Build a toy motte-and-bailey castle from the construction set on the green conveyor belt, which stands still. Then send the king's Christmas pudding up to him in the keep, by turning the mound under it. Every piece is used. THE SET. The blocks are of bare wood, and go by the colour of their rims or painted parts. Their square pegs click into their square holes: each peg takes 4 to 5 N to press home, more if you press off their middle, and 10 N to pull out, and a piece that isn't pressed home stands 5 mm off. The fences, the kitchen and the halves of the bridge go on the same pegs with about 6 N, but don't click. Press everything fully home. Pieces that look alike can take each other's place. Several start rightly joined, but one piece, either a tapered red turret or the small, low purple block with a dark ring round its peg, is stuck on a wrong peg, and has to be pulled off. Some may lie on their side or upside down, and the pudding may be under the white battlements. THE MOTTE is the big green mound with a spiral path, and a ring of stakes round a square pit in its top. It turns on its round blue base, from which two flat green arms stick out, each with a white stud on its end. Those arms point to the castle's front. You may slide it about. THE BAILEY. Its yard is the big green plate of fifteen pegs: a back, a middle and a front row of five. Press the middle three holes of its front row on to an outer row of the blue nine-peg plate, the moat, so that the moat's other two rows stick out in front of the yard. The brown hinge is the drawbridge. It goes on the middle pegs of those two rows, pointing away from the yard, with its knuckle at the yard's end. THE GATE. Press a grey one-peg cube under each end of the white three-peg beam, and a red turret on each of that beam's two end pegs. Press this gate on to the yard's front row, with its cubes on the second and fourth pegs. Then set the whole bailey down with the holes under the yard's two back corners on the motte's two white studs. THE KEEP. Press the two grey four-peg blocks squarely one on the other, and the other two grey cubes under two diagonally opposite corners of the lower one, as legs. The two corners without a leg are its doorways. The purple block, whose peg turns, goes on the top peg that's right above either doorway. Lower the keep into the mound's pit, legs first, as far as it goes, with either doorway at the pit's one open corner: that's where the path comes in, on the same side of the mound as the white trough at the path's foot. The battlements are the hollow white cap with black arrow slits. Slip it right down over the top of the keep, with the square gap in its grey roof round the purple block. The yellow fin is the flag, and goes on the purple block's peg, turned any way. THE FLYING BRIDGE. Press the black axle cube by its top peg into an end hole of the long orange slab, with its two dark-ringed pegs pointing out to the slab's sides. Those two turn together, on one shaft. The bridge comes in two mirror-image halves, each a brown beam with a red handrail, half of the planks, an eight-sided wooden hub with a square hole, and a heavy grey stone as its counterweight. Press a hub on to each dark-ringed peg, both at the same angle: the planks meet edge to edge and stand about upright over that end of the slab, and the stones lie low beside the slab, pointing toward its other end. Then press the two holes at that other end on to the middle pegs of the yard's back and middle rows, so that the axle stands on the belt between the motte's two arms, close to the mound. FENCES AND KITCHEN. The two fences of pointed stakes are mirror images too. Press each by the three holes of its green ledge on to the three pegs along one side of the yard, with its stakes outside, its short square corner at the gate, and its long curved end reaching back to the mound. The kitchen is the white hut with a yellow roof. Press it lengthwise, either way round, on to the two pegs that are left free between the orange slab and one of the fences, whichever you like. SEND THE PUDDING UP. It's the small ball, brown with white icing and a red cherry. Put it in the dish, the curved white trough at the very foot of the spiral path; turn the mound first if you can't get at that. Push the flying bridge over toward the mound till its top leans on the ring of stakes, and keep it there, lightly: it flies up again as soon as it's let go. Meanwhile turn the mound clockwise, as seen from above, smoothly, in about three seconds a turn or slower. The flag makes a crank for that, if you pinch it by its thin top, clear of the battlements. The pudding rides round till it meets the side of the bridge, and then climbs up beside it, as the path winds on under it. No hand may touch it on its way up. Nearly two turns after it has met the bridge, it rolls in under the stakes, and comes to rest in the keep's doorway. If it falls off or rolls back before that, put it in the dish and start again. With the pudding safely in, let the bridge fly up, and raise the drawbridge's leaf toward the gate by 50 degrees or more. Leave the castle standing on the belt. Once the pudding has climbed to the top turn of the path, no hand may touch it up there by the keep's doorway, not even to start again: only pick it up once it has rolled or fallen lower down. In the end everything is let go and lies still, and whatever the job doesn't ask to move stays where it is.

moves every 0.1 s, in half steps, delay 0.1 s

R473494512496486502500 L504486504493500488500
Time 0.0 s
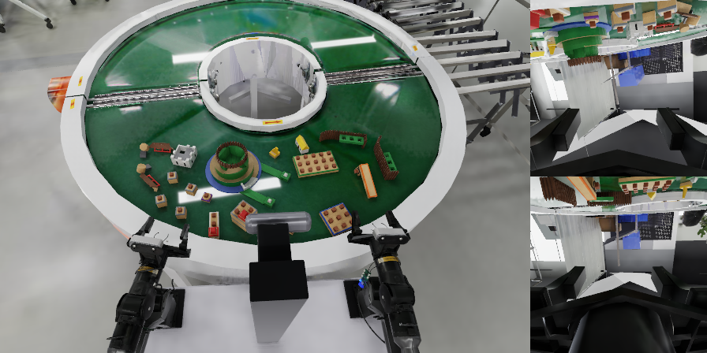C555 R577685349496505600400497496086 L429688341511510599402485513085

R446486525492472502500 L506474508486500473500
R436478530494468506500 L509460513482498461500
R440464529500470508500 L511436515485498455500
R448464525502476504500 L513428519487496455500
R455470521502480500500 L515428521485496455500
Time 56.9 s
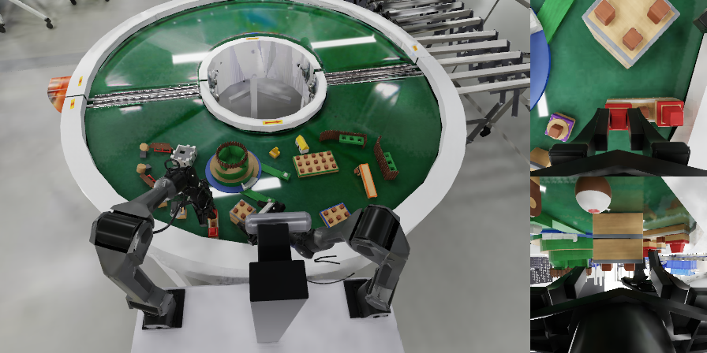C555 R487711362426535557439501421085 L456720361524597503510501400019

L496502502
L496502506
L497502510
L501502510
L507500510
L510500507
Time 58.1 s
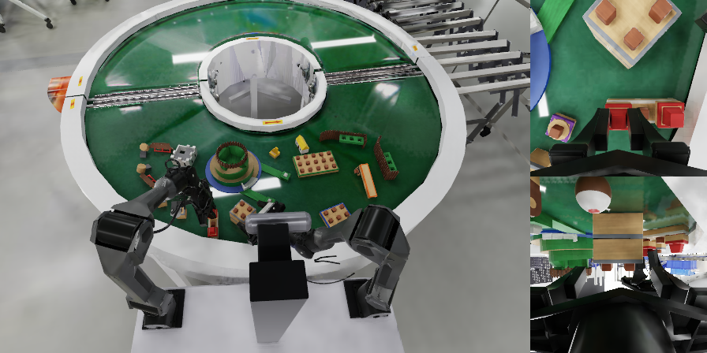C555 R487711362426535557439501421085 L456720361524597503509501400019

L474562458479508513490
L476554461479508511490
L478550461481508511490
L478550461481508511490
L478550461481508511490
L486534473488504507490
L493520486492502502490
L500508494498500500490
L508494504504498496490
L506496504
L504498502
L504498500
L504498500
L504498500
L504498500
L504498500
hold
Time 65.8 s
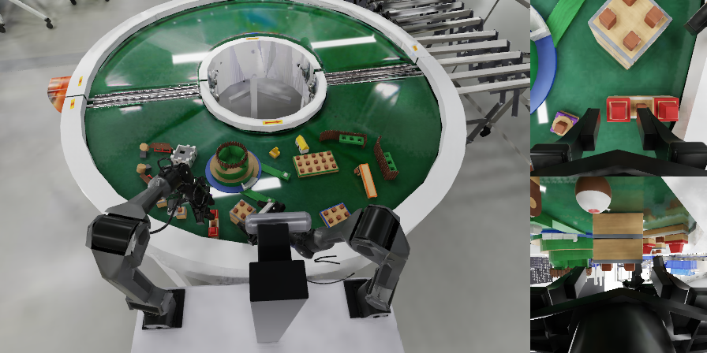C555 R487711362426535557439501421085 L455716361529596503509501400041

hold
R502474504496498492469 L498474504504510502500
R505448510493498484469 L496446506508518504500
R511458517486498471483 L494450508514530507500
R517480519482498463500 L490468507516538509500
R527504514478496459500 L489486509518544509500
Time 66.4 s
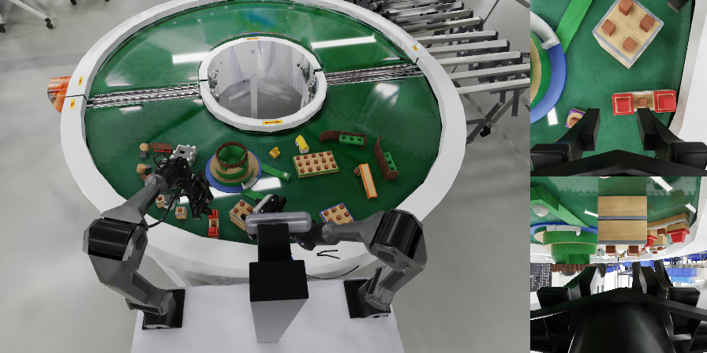C555 R488705363429544555440502420055 L454710362527596505500505400041

R533514510476496457500 L491492512518546509500
R542516506476496457500 L491494514519546511500
R546516505476496457500 L491494514519546511500
R554514499474494456500 L491496516519546511500
R558514493472496458500 L493496518519548511500
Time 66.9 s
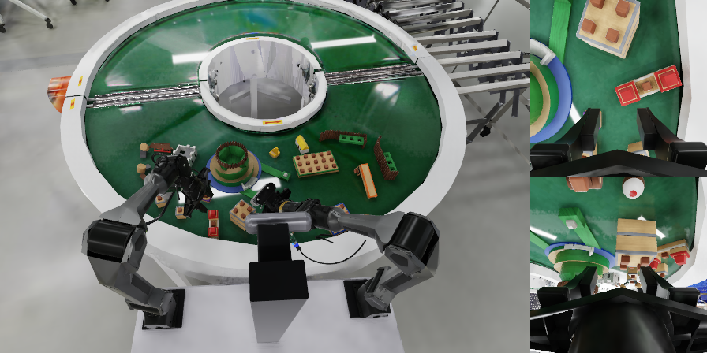C555 R496706365446572543444507417055 L451708364523597507467515407041

R565510488470496458500 L493496520521548511500
R571510484470496458500 L493496520521548513500
R577510480468494456500 L493498522521548513500
R579512477469494454500 L495496526521548513500
R582518473467496454500 L495496526521548513500
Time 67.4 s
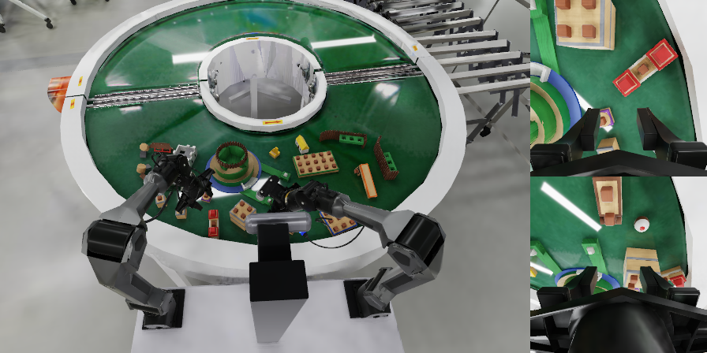C555 R506705363463588529447505415055 L448708366519598509441519422041

R584524469464496456500 L497496526521548513500
R566552474468498462500 L497498526521544513500
R547574479472498468500 L497498526519538511500
R533582482475498475500 L499498524517532511500
R531570482479498479500 L501500522514524509500
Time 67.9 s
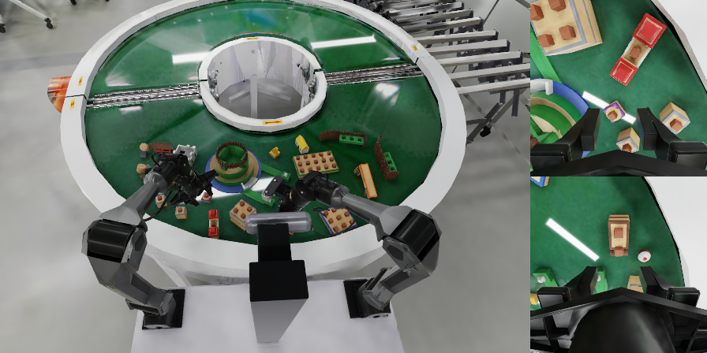C555 R515709361479597515449503414055 L446708369516598513421521443041

R527550484483498483500 L499498524516530509500
R525534483487500485500 L497498526517538511500
R523526483487500487500 L496500530519546515500
R523524483487500487500 L494500532521548517500
R523524481487500487500 L494500532521548517500
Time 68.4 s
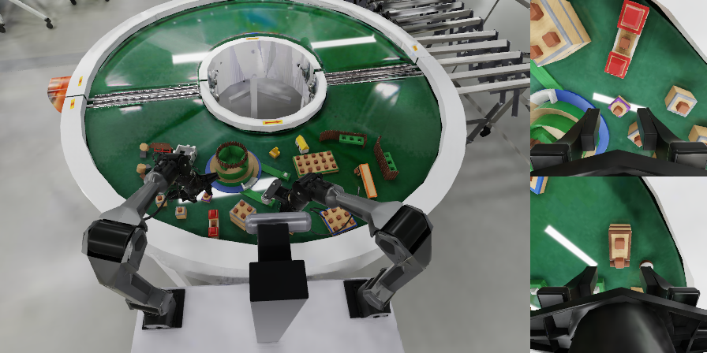C555 R516714361482598512450502413055 L445707371514598516409519463041

R523522481487500487500 L496500532519548517500
R523522481489500487500 L498500532519548517500
R523522483489500487500 L498500534519550517500
R523522481487500487500 L498500534521550517500
R523522481487500487500 L498500536521550517500
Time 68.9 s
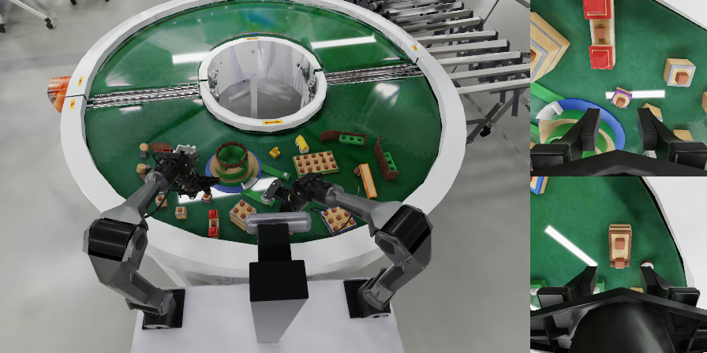C555 R516714361482598512450502413055 L443707375510597520401511495041

R523522481487500487500 L498500536519548519500
R523522481487500487500 L498502534519548519500
R523522481487500487500 L500500530515534515500
R521518483489500489500 L503498526514520509500
R517512487492500492500 L505498522512510505500
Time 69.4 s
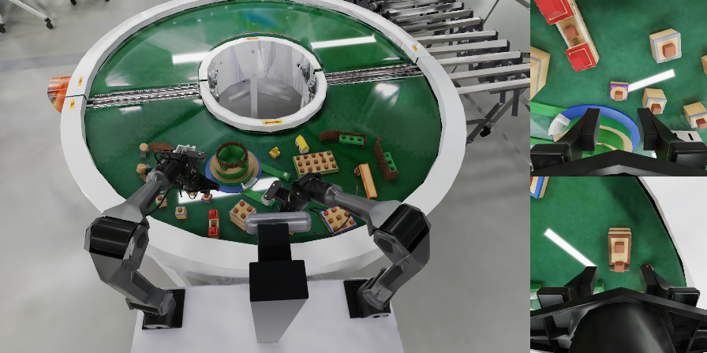C555 R517716360485598509450501413055 L442707378507597523403501523041

R511508491496500496500 L505498522510506503500
R508506492 L505498520510506501500
R508506492 L505498520510506501500
R506504494 L505498520510506503500
R506504494 L505498520510504501500
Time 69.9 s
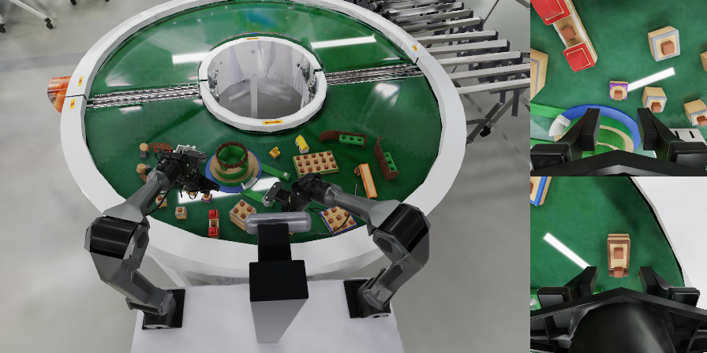C555 R518716359486599509450500413055 L442707379507597524403501524041

R506504494 L505498518508504500500
R506504494 L505498518508504500500
R506504494 L505498518510504501500
R506504496 L505498518508504500500
R504502496 L505498518508504500500
R504502498 L505498518508504500500
R504502498 L505498518508504500500
L505498518508504500500
L503498516508504500500
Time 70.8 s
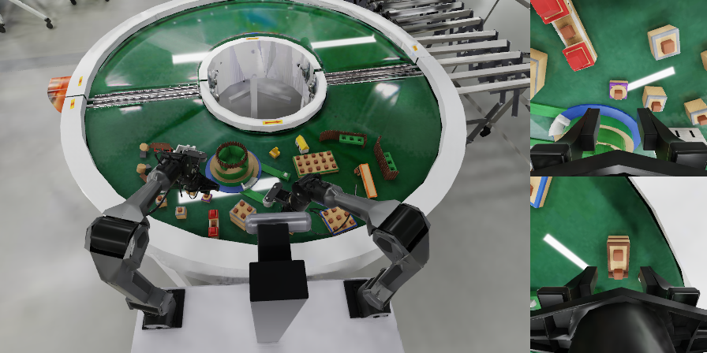C555 R518717359486599508450500413055 L442707379507597525403501525041

L503496512506502500500
L502498508
L502498504
L502498504
L502498504
L502498504
L502498504
L502498504
hold
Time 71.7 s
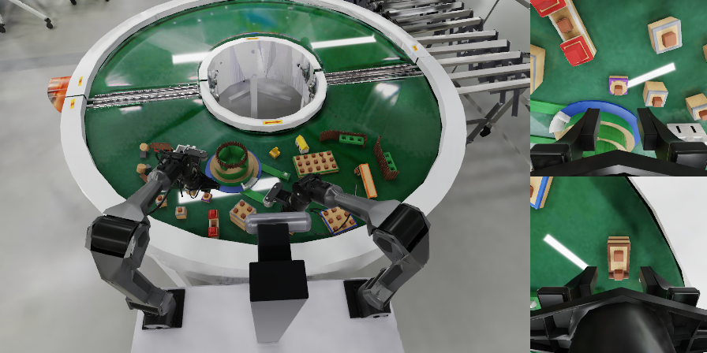C555 R519717359487599508450500413055 L443707381507596527403500526041

hold
hold
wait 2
R498516500
R496528502498500498500
R496536502
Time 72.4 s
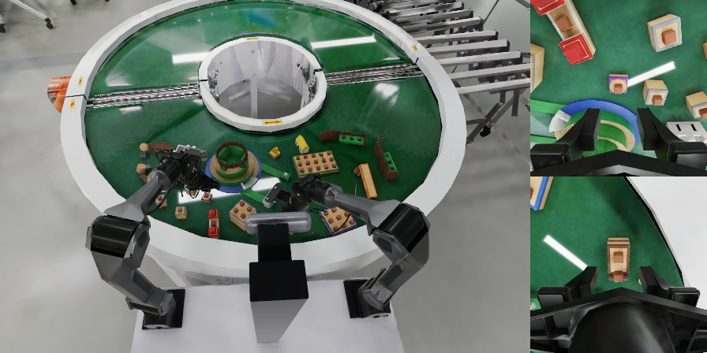C555 R519718358487599507450500413055 L443707381507596527403500526041

R494524504
R492520506
R492518506
R490520503
R490518503
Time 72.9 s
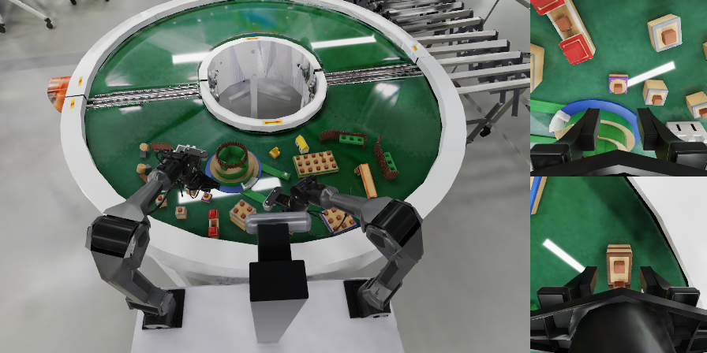C555 R519723359489599506450500413055 L443707381507596527403500526041

R490518503
R490518501
R490514501
R490508501
R490504501
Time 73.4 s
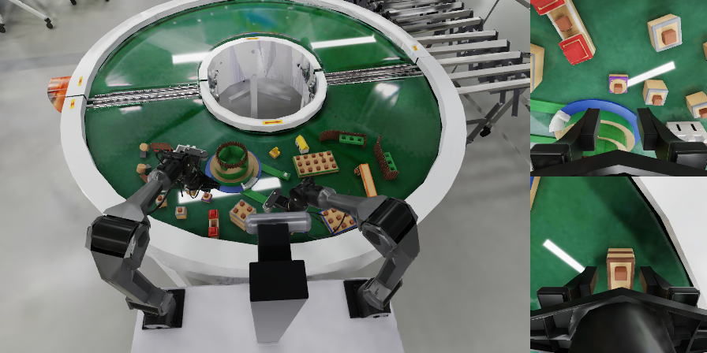C555 R519727359489599506450500413055 L443707381507596527403500526041

R490502499
R490500499
R492500500
R490500499
R490500499
R490500499
R490500499
R490500499
R492500500
R496500500
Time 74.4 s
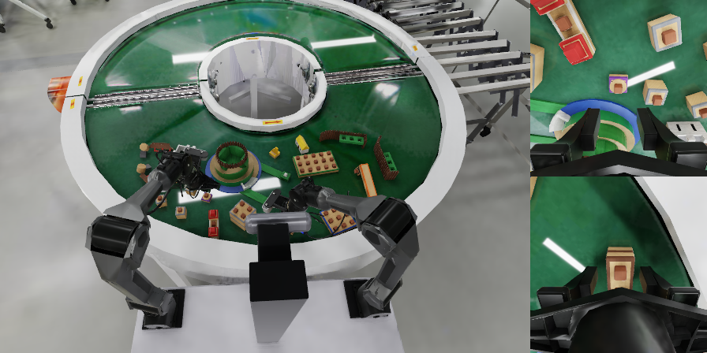C555 R519727359489599507450500413055 L443707381507596527403500526041

hold
hold
hold
R498500500500500500460
R498500500500500500460
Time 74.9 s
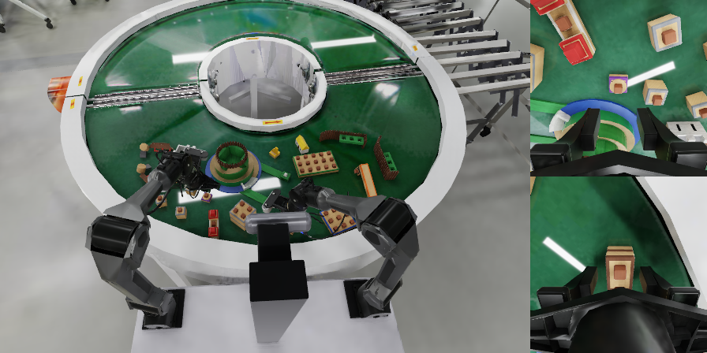C555 R518727359489599507451501413047 L443707381507596527403500526041

R498500500500500500461
R500500500500500500470
R500500500500500500470
R498500500500500500470
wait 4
R502454502
R504408502502502502490
